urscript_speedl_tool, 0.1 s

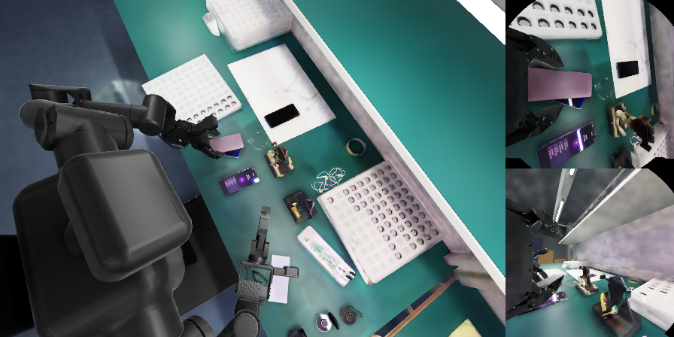R 49 737 103, 17 0 99, 0 100 0, 92. L -128 904 395, 55 82 15, 26 0 -97, 93. Camera 926, 1 95 30, 100 -1 0

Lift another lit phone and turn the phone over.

speedl(in_tool([0.000, 0.000, 0.000, 0.00, 0.00, 0.00]), a=5) # right
rq_move(39) # right
speedl(in_tool([-0.003, 0.006, 0.006, -0.07, -0.01, 0.06]), a=5) # left
rq_move(69) # left
